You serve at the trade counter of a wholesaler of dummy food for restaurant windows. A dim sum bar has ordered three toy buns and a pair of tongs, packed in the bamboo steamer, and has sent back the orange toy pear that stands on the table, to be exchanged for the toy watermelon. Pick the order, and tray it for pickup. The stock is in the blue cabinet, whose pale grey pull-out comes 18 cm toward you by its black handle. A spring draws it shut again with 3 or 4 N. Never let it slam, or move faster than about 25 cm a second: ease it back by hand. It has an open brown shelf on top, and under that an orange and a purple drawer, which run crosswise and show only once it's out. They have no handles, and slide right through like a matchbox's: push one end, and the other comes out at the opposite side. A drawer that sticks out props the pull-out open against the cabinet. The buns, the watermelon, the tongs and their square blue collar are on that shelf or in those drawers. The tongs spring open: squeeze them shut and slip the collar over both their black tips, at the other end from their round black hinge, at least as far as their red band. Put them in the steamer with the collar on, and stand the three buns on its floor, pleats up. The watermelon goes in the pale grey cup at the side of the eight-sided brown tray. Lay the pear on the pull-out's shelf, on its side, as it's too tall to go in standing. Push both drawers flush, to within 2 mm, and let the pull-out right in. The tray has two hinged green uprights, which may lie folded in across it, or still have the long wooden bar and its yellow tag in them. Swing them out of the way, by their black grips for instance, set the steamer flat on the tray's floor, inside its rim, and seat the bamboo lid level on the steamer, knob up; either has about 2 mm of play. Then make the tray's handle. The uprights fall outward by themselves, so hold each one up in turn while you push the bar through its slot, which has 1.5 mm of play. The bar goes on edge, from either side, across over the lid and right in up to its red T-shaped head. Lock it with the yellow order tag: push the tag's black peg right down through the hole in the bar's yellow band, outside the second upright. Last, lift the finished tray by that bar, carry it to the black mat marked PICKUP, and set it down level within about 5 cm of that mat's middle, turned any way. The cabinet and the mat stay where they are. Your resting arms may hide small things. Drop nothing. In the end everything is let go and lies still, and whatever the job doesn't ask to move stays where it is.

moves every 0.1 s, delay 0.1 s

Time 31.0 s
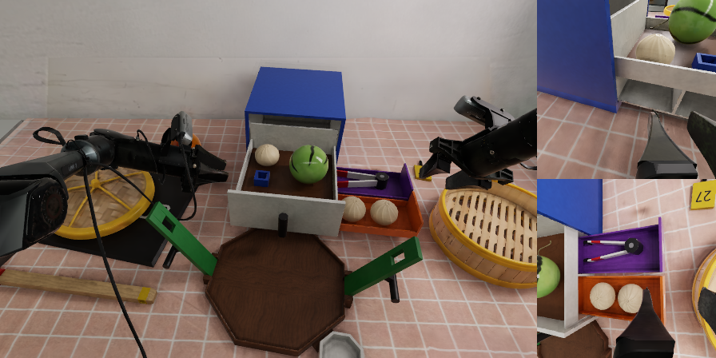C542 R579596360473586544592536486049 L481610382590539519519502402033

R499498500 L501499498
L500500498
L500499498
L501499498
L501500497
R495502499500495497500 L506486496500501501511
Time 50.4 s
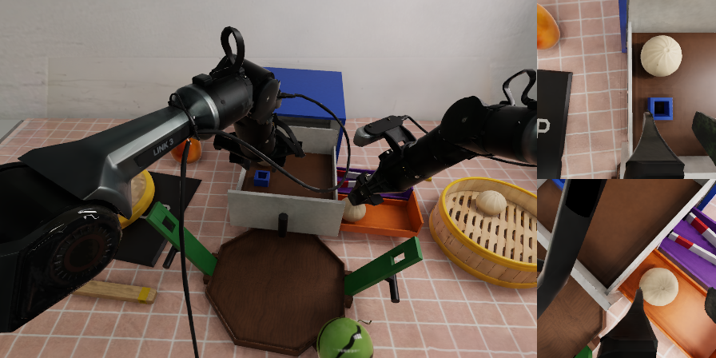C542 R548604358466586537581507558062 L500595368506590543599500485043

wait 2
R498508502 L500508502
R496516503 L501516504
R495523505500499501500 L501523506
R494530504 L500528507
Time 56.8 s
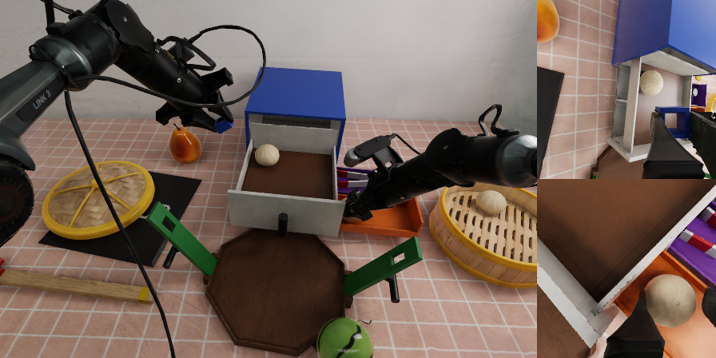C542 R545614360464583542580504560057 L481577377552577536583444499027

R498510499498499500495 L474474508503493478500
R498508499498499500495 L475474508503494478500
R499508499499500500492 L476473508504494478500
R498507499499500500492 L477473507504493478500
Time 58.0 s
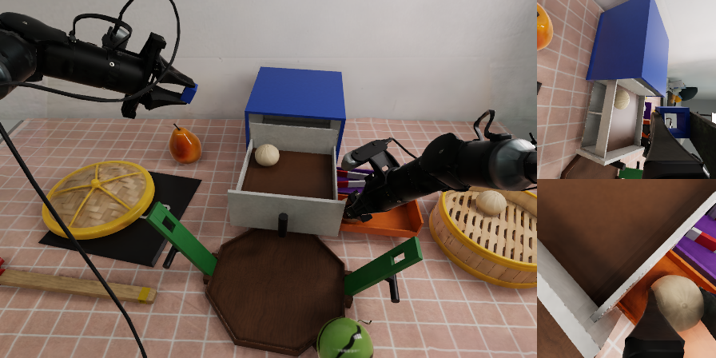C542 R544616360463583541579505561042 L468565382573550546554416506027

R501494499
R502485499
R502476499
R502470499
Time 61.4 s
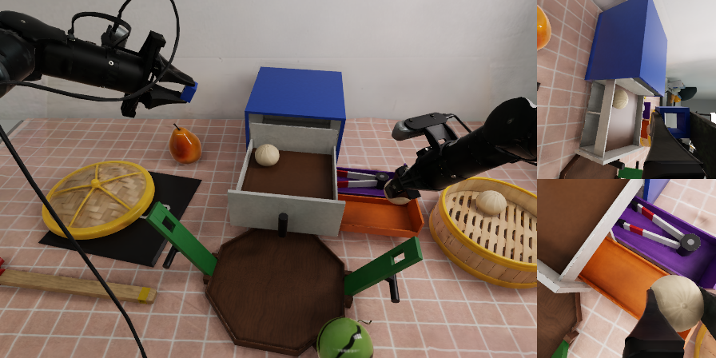C542 R565602358474585545591506541042 L468565381573550547553416506028

R545505496500516500500
R545505496500516500500
R545505496500516500500
R544504496500516500500
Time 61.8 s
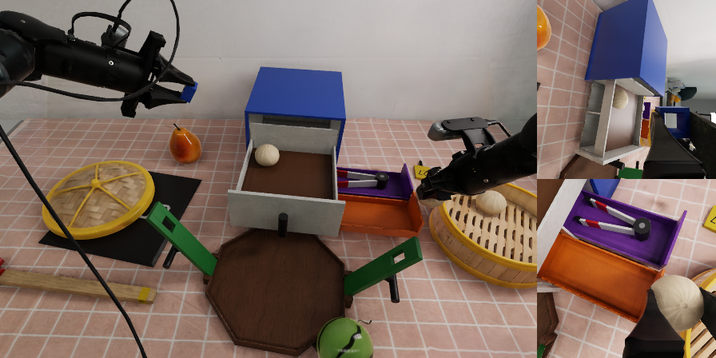C542 R580602357482585549597506524042 L468565381573550547553416506028

R545505496501516499500
R545504496501516499500
R545505496501515499500
R545505495501515500500
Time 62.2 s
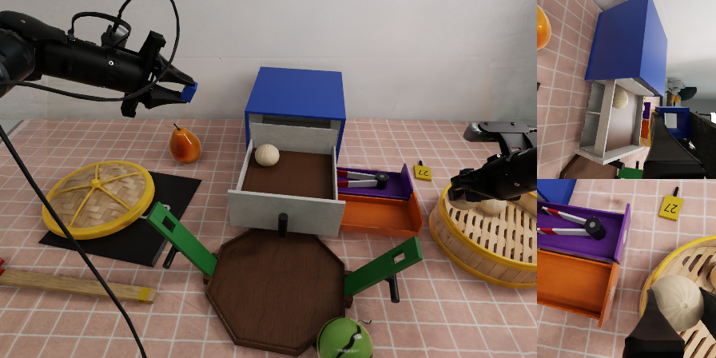C542 R594602356492585551600506507042 L468565381573550547553416506028

R545505495501515500500
R545505495501515500500
R545505495501515499500
R546506496501515499500
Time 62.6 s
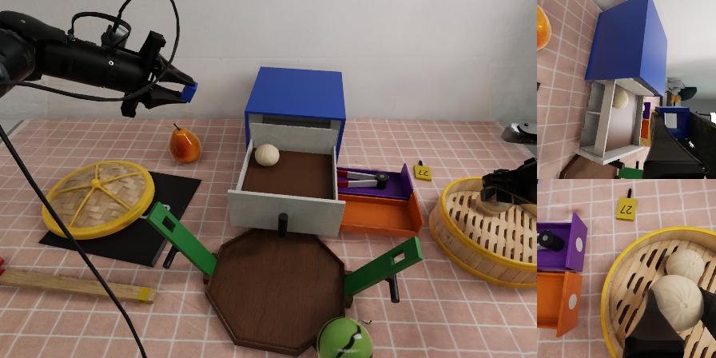C542 R609602354500585553599506490042 L468565381573550547553416506028

R547507496501516499500
R532507499500511500500
R527514500501509499500
R525521501501508499500
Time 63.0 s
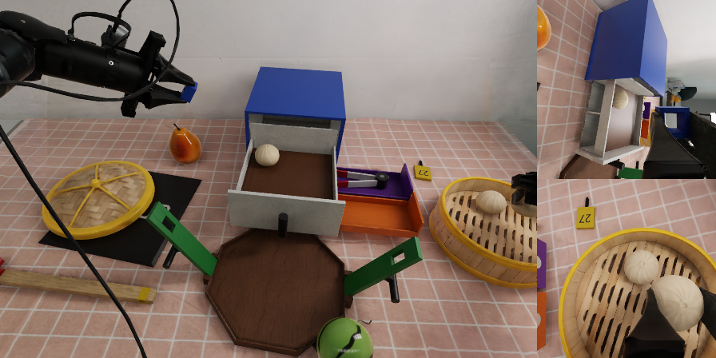C542 R622603352509584553596506474042 L468565381573550547553416506028

R520535501501506499500
R511546500500503500500
R503537499
R501527499
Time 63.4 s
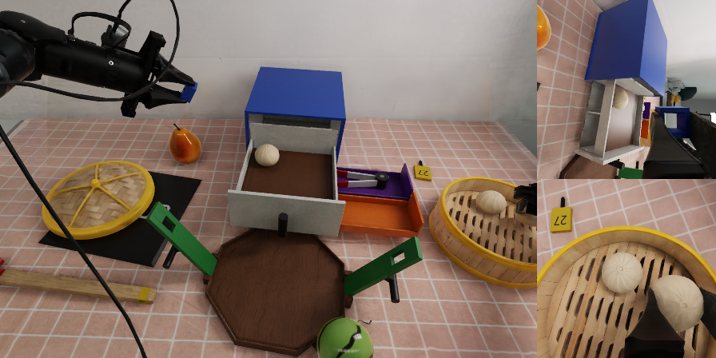C542 R627612353513583554595505469042 L468565381573550547553416506028

R501519500
R502514500500501500516
R501512498499501500516
R501510497499501500509
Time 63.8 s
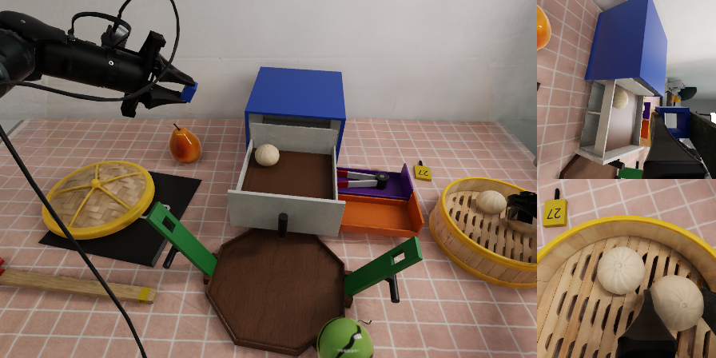C542 R627615354513583554595505470052 L468565381573550547553416506028

R500510497
R500510497
R499511496
R499496495
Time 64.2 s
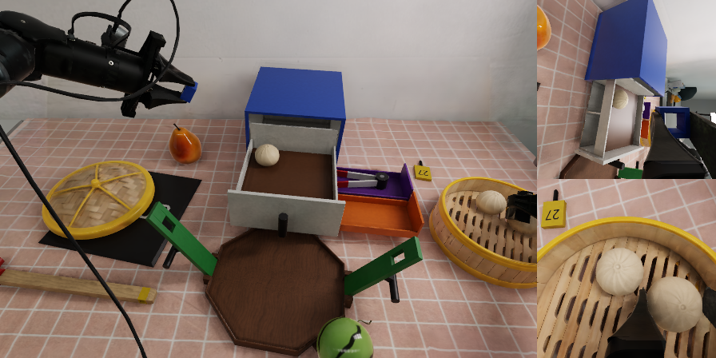C542 R628616353513583555595505469056 L468565381573550547553416506028

R498479495
R498465494
R499455495
R486462501500496499500
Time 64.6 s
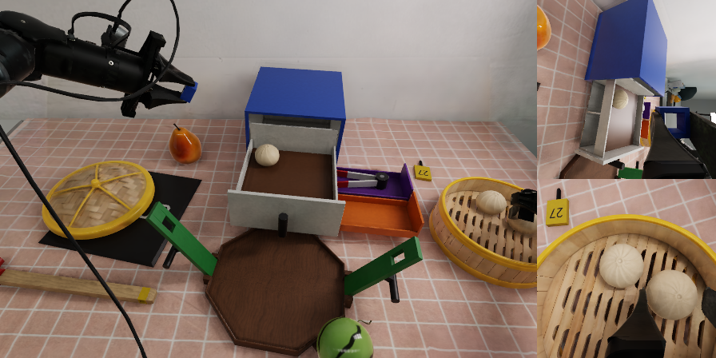C542 R627611352512584553595506469056 L468565381573550547553416506028

R472473506500493500500
R461481510500490500500
R468487508500492500500
R468486509500492499500
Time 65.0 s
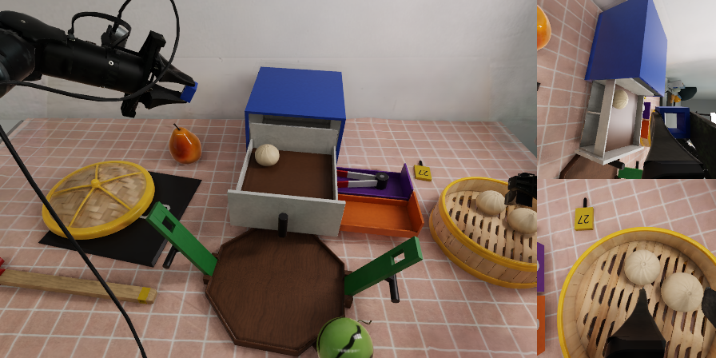C542 R619604353508584553597506475056 L468565381573550547553416506028

R465486510500491499500
R459484512500489499500
R468486509501491499500
R468487509501492499500
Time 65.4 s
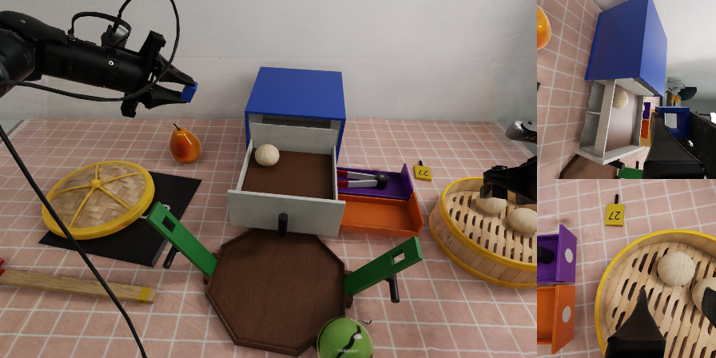C542 R608602356503585553599506484056 L468565381573550547553416506028

R465487510500492499500
R459486512500490499500
R468488509500492499500
R469491508500492500500
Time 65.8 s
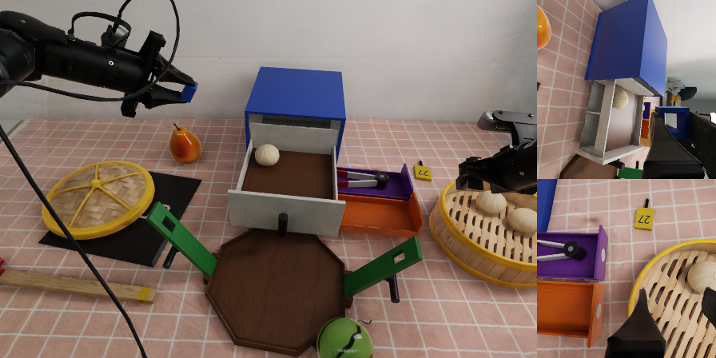C542 R597599359499584554600506493056 L468565381573550547553416506028

R465493509499492500500
R459492511499490499500
R468494508499493499500
R468495508499493499500
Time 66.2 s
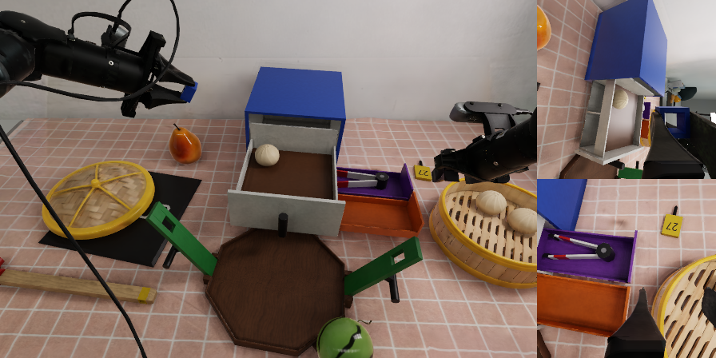C542 R586597362494584553600506503056 L468565381573550547553416506028

R465495509499492499500
R459494511499491499500
R468495508499493499500
R469496508500494499500
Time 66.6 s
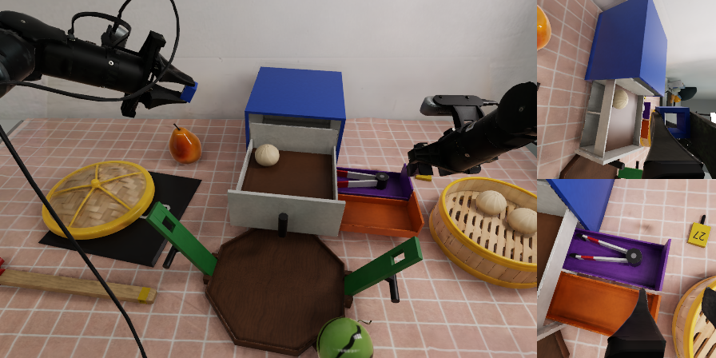C542 R574596365489585552599506511056 L468565381573550547553416506028

R465496509500493499500
R460495511500492498500
R468495508500494498500
R468495507500494499500
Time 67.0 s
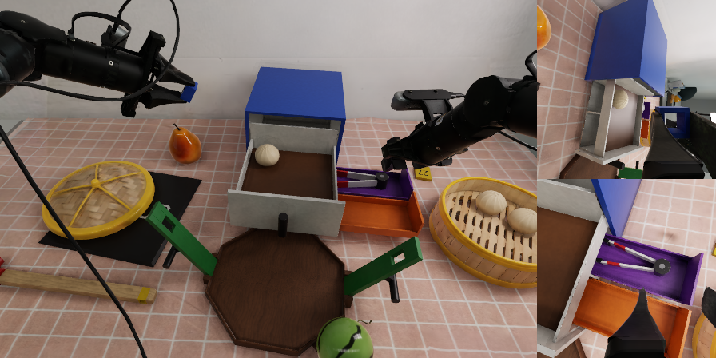C542 R563595369486584552598505519056 L468565381573550547553416506028

R465496508500494499500
R460495511500493499500
R469496507500495499500
R469496507501495499500
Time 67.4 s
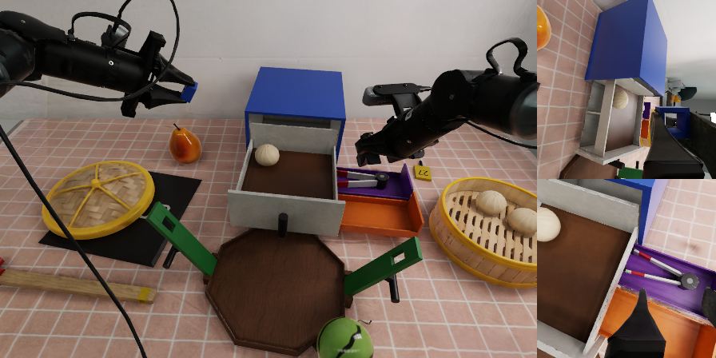C542 R552594372483584551597505525056 L468565381573550547553416506028

R465496508501495498500
R460496511502494498500
R468497507501495499500
R468497507501496499500
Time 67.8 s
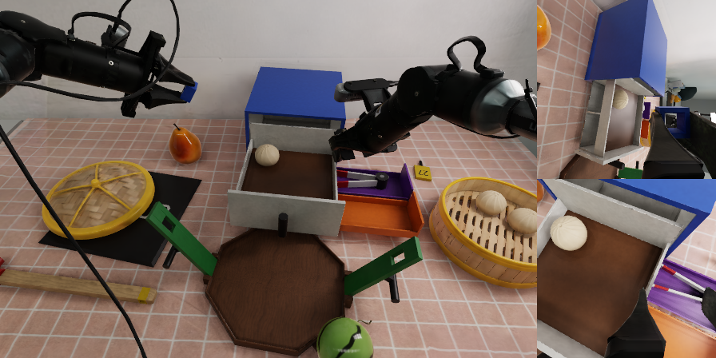C542 R541594375480584551595504531056 L468565381573550547553416506028

R466497508502496499500
R460496510503496499500
R469496506502496499500
R468497506502497500500
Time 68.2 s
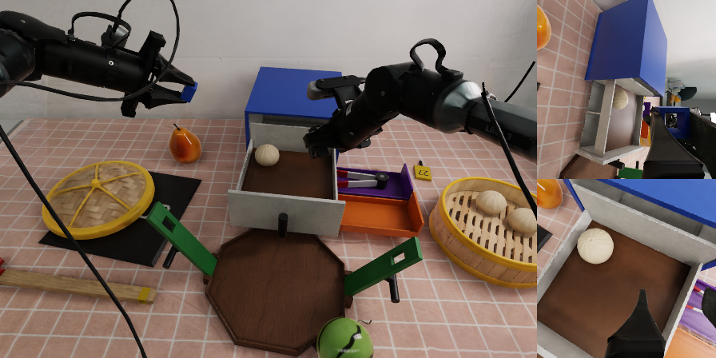C542 R530594378478583552593503536056 L468565381573550547553416506028

R465497508503497500500
R463497510503497500500
R469498507503497500500
R474498505503498500500
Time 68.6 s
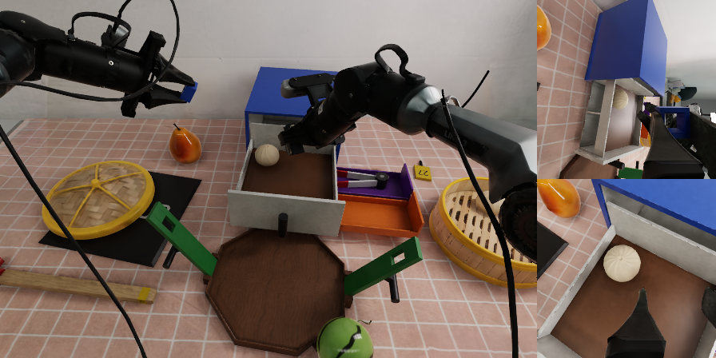C542 R519595381475581553592503539056 L468565381573550547553416506028

R477498505503498500500
R479497505
R481497503502499500500
R485497502
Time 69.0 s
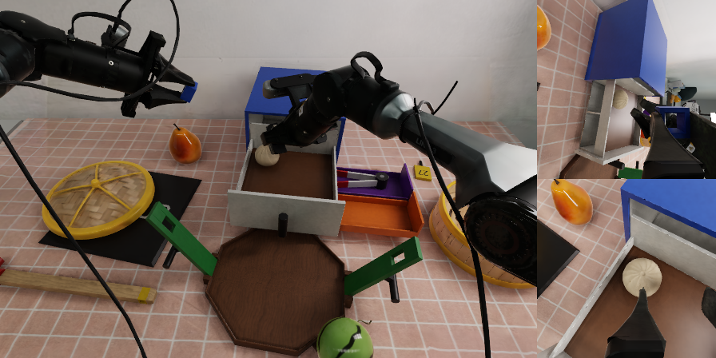C542 R511595383473580554591503541056 L468565381573550547553416506028

R488497502502499500500
R490497502
R490497502
R489497501502499500500
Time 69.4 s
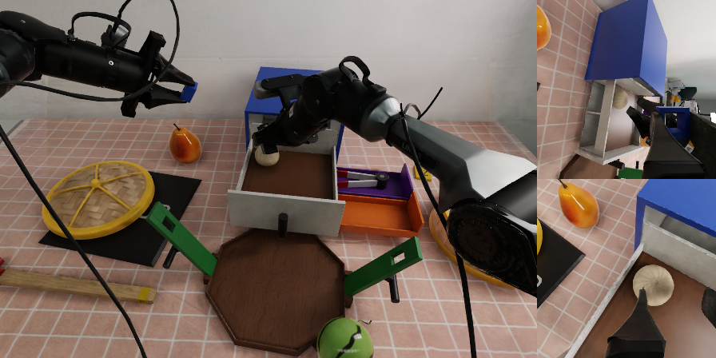C542 R508596384472579555591503542056 L468565381573550547553416506028

R489497501
R492496500
R495495500
R498495499
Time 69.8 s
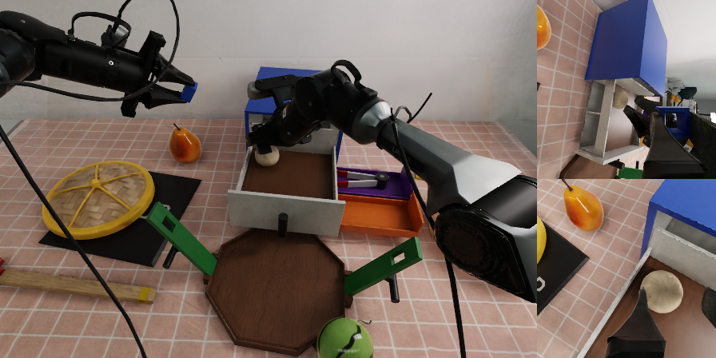C542 R505596385471578555590503543056 L468565381573550547553416506028

R499495499
R499496499
R499496499
R499496499
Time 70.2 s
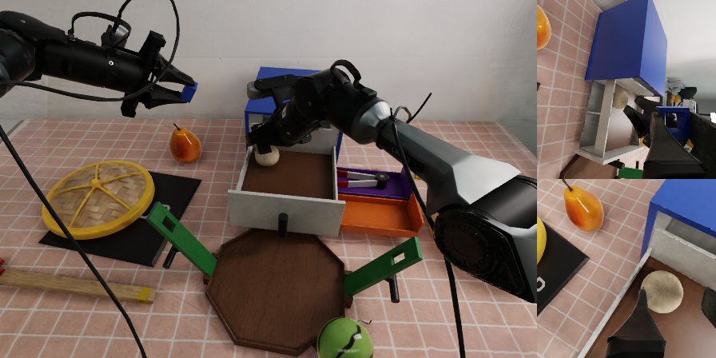C542 R505596385472578555590503543056 L468565381573550547553416506028

R499497499
R499497500
R500498500
hold
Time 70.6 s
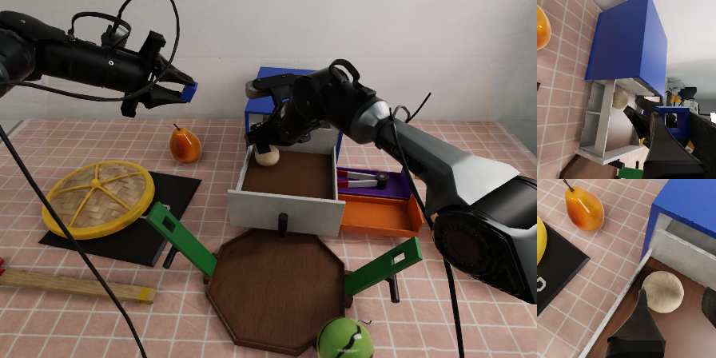C542 R505596385472578556590502543056 L468565381573550547553416506028

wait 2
R499508503
R497516505
R496522507
R495527509
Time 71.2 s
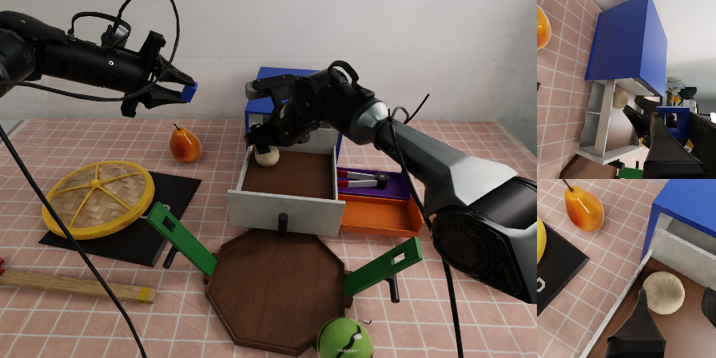C542 R504597385472578556590502543056 L468565381573550547553416506028

R495524508
R496520507
R497512505
R497506505
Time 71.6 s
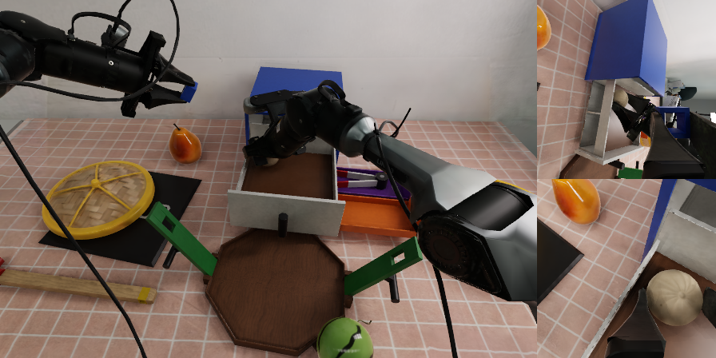C542 R503605387473579555590502543056 L468565381573550547553416506028

R498502504502500500495
R498502503501500500495
R498501503501500501492
R499501502501500501492
